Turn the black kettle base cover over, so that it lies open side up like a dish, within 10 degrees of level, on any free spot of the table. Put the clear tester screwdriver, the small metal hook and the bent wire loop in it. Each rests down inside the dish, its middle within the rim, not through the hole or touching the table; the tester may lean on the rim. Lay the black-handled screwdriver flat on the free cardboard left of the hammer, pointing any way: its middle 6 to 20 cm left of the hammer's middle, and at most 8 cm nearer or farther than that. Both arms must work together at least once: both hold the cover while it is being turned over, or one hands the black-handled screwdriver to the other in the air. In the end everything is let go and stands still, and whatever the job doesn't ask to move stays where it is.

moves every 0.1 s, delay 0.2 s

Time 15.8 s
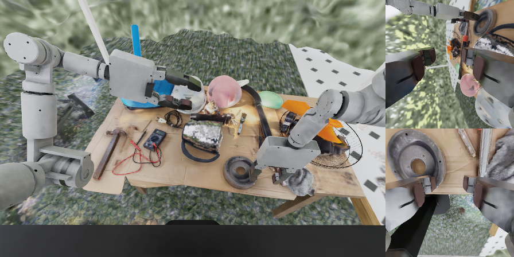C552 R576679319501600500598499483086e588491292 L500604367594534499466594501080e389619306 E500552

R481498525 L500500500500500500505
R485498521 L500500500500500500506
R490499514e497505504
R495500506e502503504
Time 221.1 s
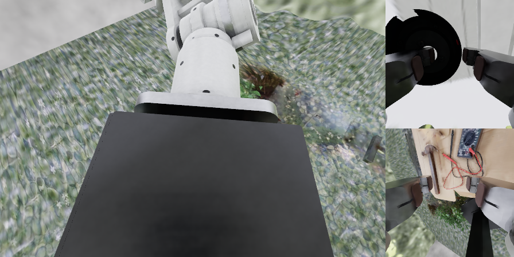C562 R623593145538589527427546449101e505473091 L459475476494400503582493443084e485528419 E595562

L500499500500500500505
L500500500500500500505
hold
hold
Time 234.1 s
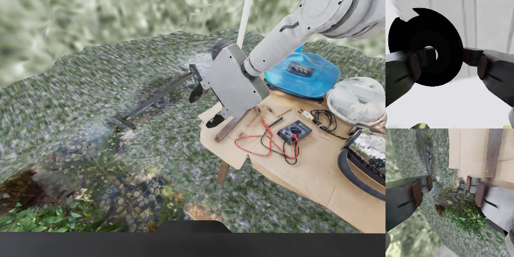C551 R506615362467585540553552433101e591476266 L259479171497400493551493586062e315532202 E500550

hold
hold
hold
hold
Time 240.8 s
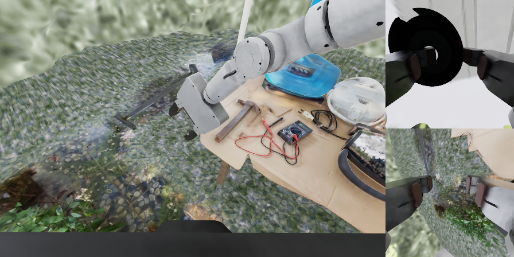C551 R487632360467585541553552434101e574486277 L259479172497400493551493586062e315532202 E500550

R502501502
R501501502
R501500502
R502500502
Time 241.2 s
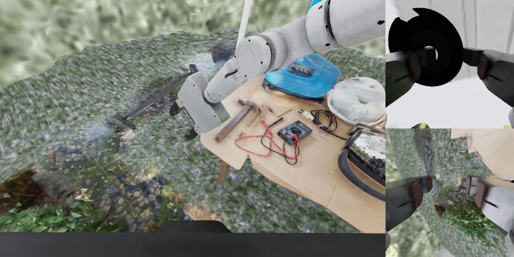C551 R487632361467585541553552433101e575486277 L259479172497400493551493586062e315532202 E500550

R502501502
R502501502
R502501501
R502500502
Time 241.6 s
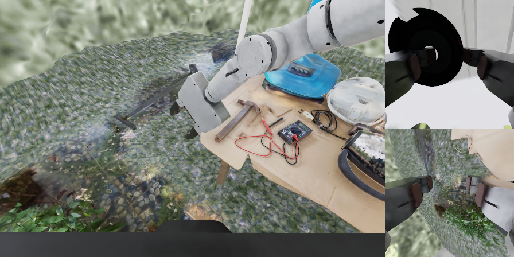C551 R487632362467585541553552433101e575486278 L259479172497400493551493586062e315532202 E500550

R502500502
R501501502
R501501502
R502500502
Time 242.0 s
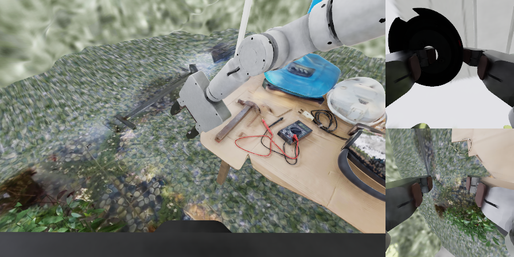C551 R488632362467585541553552433101e576486278 L259479172497400493551493586062e315532202 E500550

R502500502
R502501502
R502501502
R502500502
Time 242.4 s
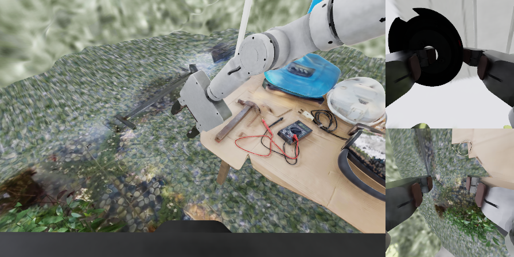C551 R489632363467585541553552433101e576486279 L259479172497400493551493586062e315532202 E500550

R502500502
R501501502
R501501502
R502501501e506502505
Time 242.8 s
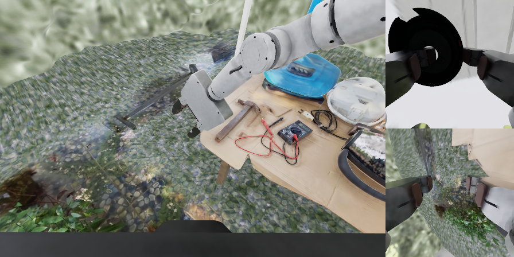C551 R489632364467585541553552433101e577486279 L259479172497400493551493586062e315532202 E500550

R502500502e506502505
R501500502
R501500502
R502501502
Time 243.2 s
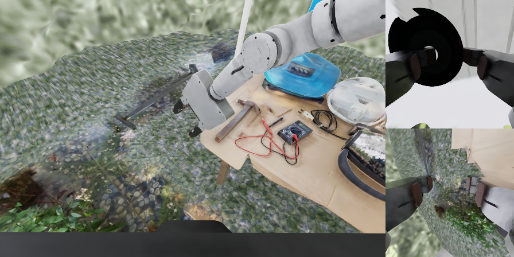C551 R491632365468585541553552434101e579486281 L259479172497400493551493586062e315532202 E500550

R502501502
R502501501
R502500501
R502500502
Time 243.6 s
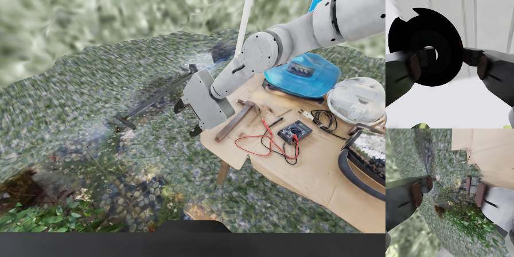C551 R491632365467585541553552433101e579487281 L259479172497400493551493586062e315532202 E500550

R501500502
R501501502
R502501502
R502500502
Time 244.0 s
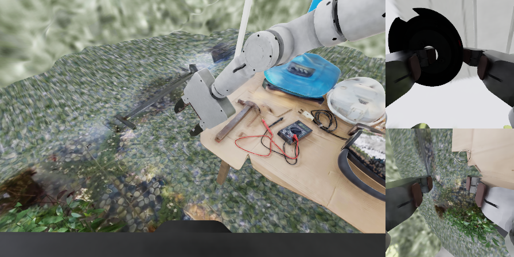C551 R492632366467585541553552433101e580487281 L259479172497400493551493586062e315532202 E500550

R502500502
R502501502
R502501502
R502501501
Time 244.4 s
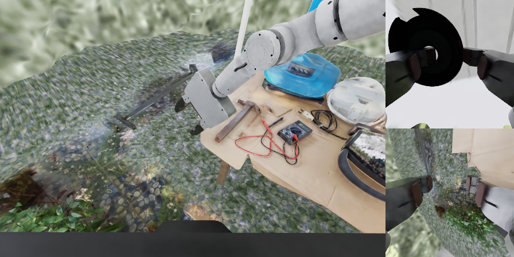C551 R492632366467585541553552433101e581487282 L259479172497400493551493586062e315532202 E500550

R502500502
R501500502
R501501502
R502501502
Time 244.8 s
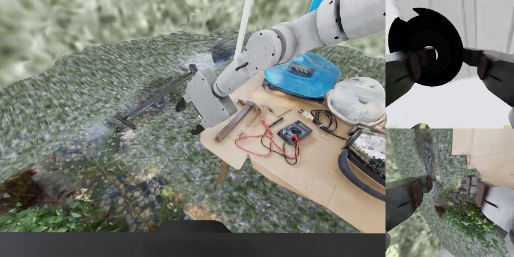C551 R493632367467585541553552433101e582487282 L259479172497400493551493586062e315532202 E500550

R502501502
R502500502
R502500502
R502500502
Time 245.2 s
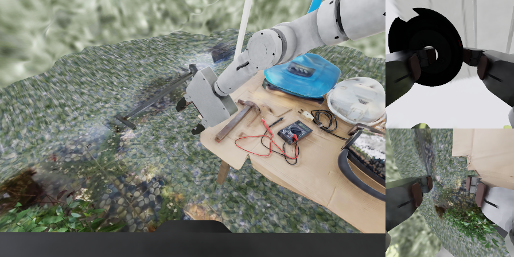C551 R494632368467585541553552433101e582487283 L259479172497400493551493586062e315532202 E500550

R501501502
R501501501
hold
hold
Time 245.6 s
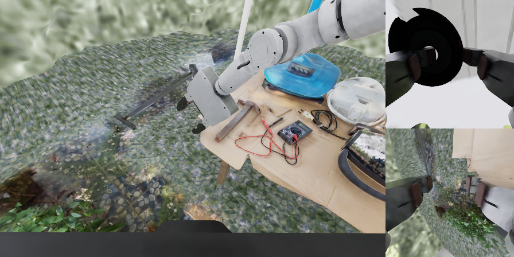C551 R494632368467585541553553433101e583487283 L259479171497400493551493586062e315532202 E500550

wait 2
R501500501
R502500502
R502501501
R501501501
R501500502
R502500502
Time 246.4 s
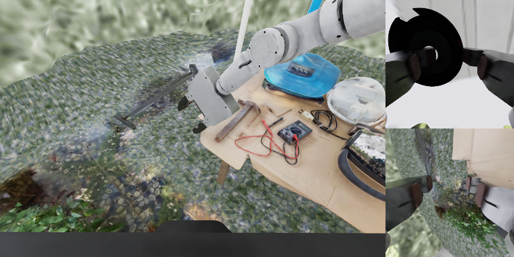C551 R495632369467585541553552433101e584487284 L259479171497400493551493586062e315532202 E500550

R502500501
R502501501
R501501501
R502500501
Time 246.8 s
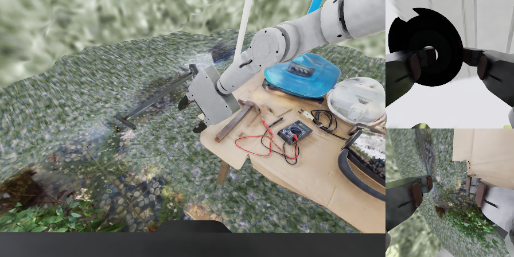C551 R496632370467585541553553434101e584488284 L259479171497400493551493586062e315532202 E500550

R502500502
R500500500
R500500500
hold
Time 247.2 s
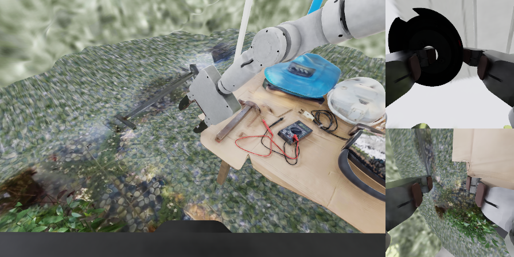C551 R496632370467585541553552433101e585488284 L259479171497400493551493586062e315532202 E500550

hold
R497500500
R493500499
R489501505
R487501511
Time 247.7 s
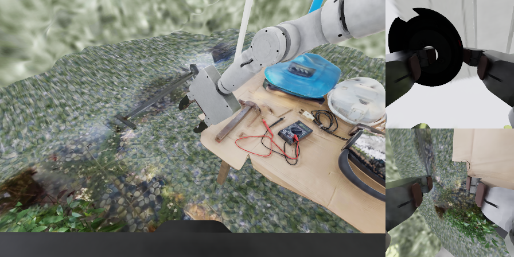C551 R495632370467585541553552434101e583488285 L259479171497400493551493586062e315532202 E500550

R486501513
R486501513
R488501511
R490501509
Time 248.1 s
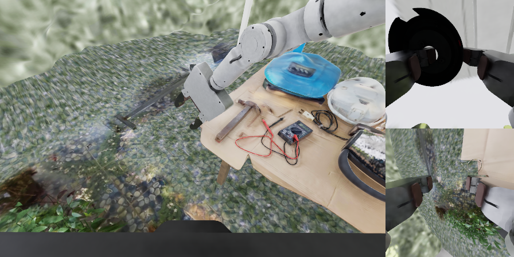C551 R490632376468585541553553434101e580491287 L259479171497400493551493586062e315532202 E500550

R495501505
hold
hold
hold
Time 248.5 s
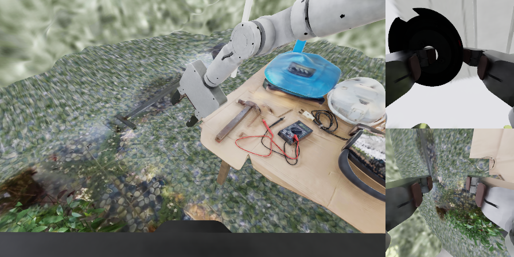C551 R488632378468585541553553434101e577493288 L259479171497400493551493586062e315532202 E500550

hold
R501500501
R502500502
hold
R501501501
R501501501
R502500502
R502500502
R502500502
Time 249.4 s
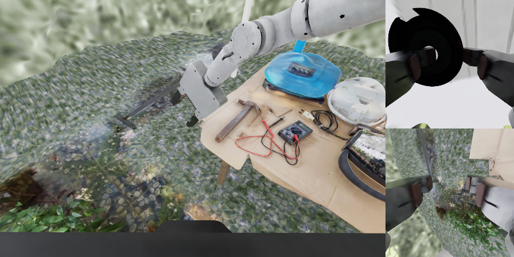C551 R488632378467585541553552434101e578493289 L259479171497400493551493586062e315532202 E500550

R502500501
R502501501
R501501502
R501500502
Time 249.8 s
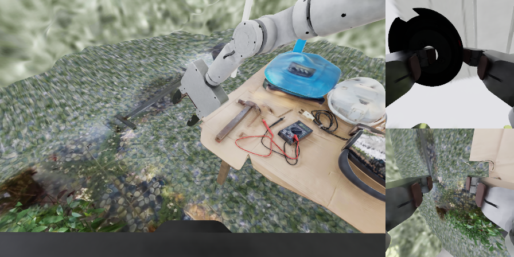C551 R489632379467585541553552434101e579493289 L259479171497400493551493586062e315532202 E500550

R502500502
R502501502
hold
hold
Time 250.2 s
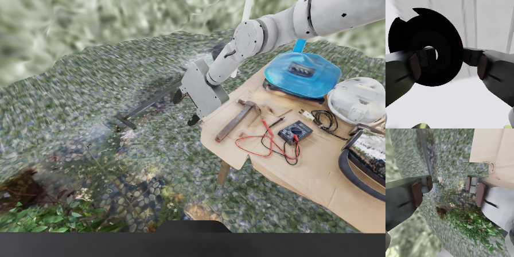C551 R489632380467585541553552433101e579493290 L259479171497400493551493586062e315532202 E500550

Re504502503
Re504502503
hold
hold
hold
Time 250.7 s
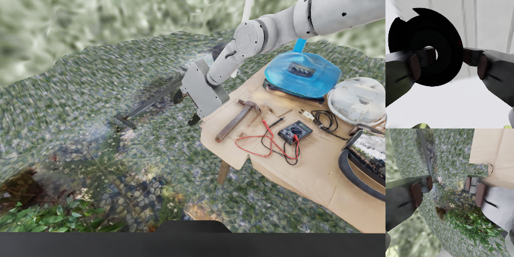C551 R490632380467585541554552434101e580494290 L259479171497400493551493586062e315532202 E500550

hold
hold
hold
hold
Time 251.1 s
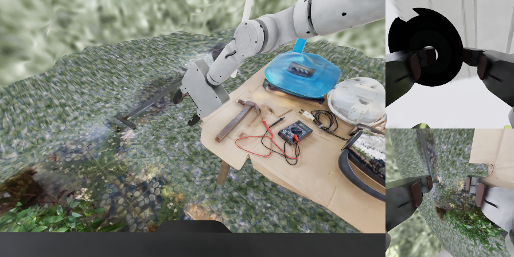C551 R490632380467585541554552434101e580494290 L259479171497400493551493586062e315532202 E500550

R496499499 L497506499502500499500
R492498497 L494512497503500498500
R493492496 L488525494507500497500
R496487497 L481536492510500495500
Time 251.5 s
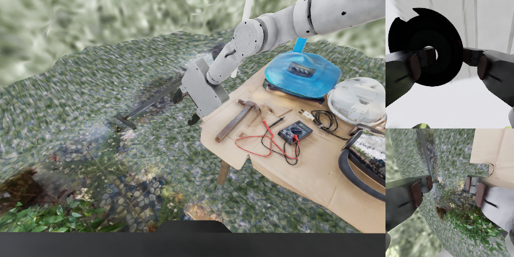C551 R488632380467585541554552434101e580493290 L258480171496400491551491586062e314533202 E500550

R500484498 L477543491512501494500
R504482497 L476547490513501494500
R509486497501501501500 L477549492513501494500
R513491497502502501500 L478550495513501494500
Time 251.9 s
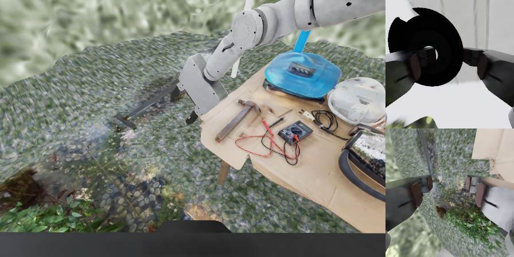C551 R488625378468585541554552434101e580491287 L249498167488404474550472582062e312540205 E500550

R516495497502502501500 L478551497514500493500
R518497497502502502500 L479551499514500493500
R519498496 L481552502513501493500
R519498496501502501500 L482552504513501493500
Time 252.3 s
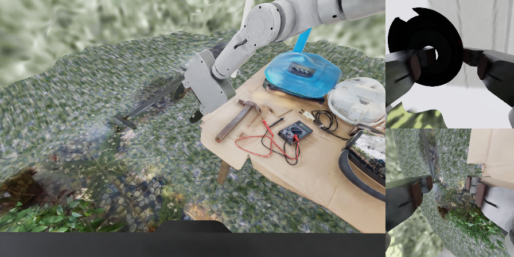C551 R493623376467584543551555433101e584487284 L241516165480412458547454575062e309548208 E500550

R518498497502502501500 L484552507513501493500e497519505
R518498496502501501500 L485552509513501492500e498518505
R511498498 L487552510513501492500
R505499499 L488550515513501492500
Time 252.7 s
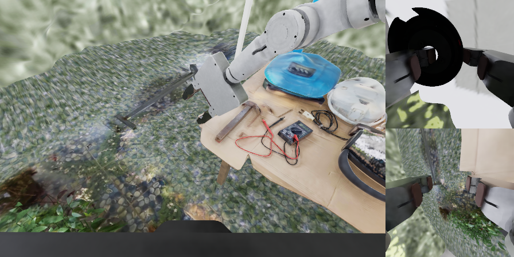C551 R501622374466582546548557434101e590484281 L233539167471424442541435564062e307555212 E500550

L490549519513501491500
L492547520513502492500
L494546523512502492500
L496545526512501491500
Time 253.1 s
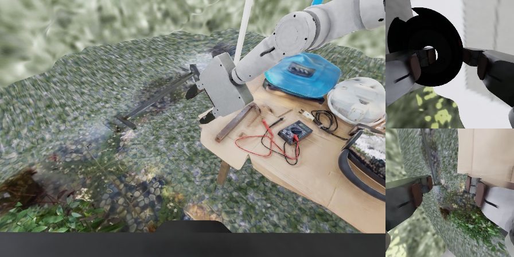C551 R503622374466582547548557434101e592483280 L229560174461441429533419549062e306561216 E500550

L498543530512501490500
L500541532512502490500
L502539535512502491500
L504538537512502491500
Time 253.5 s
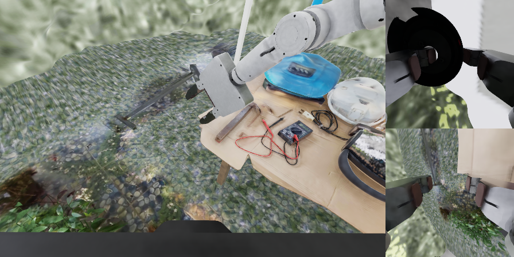C551 R503622374466582547548558434101e592483280 L227579185452461421521408533062e306565222 E500550

L507537540512502490500
L510536543512503490500
L512534545511503490500
L514533547511503489500
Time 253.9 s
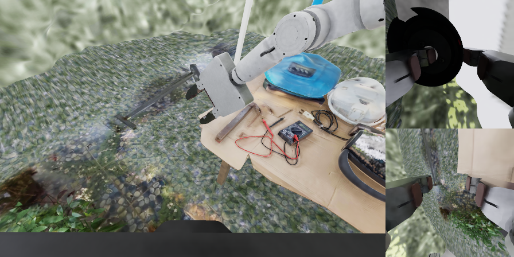C551 R503622374466582547548558434101e592483280 L230597204445486418506401513062e306568229 E500550

L517531550511503489500
L519530552511503490500
L522529554511503490500
L525527555510504489500e503494533
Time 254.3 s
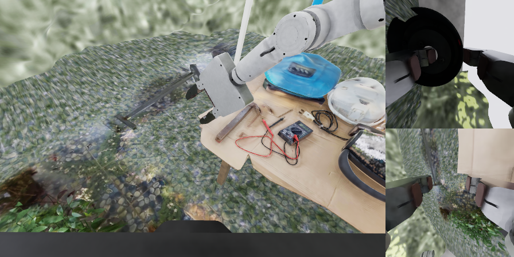C551 R503622374466582547548558434101e592483280 L237611225441508419490401497062e306570239 E500550

L527525556510504489500e504489534
L528522557511504490500
L530520556509504490500
L533519556509504490500
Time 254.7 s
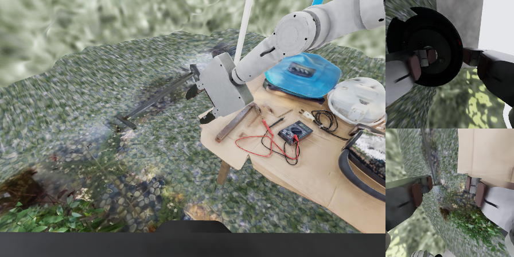C551 R503622374466582547548558434101e592483280 L249622248441530425473405483062e308568253 E500550

L535517557509505490500
L537516556508505490500
L538514555508504490500e513483532
L539512554508504490500e514480531
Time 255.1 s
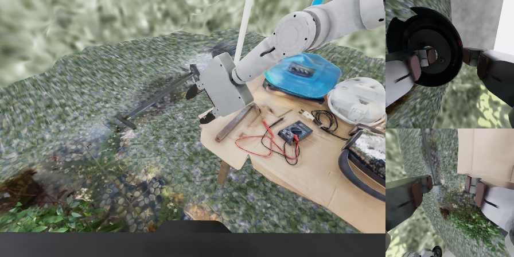C551 R503622374466582547548558434101e592483280 L263629269442546433459412475062e312565264 E500550

L541509554508505491500
L543508553508506491500
L545507551507505491500
L546506551507505491500
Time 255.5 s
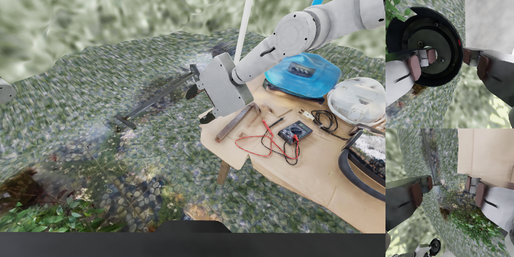C551 R503622374466582547548558434101e592483280 L283635295447564445443425468062e319558279 E500550

L547505550507506490500e520481524
L548504548507506490500e520479522
L549502546506505491500
L551503544506506491500
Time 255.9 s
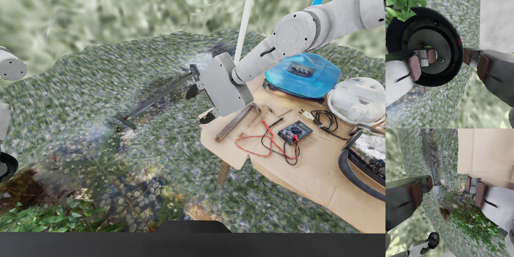C551 R503622374466582547548558434101e592483280 L301638314453576455431436466062e326552288 E500550

L552503543506506491500
L553502542506506491500
L555502540506507491500
L556502538505507491500e524485516
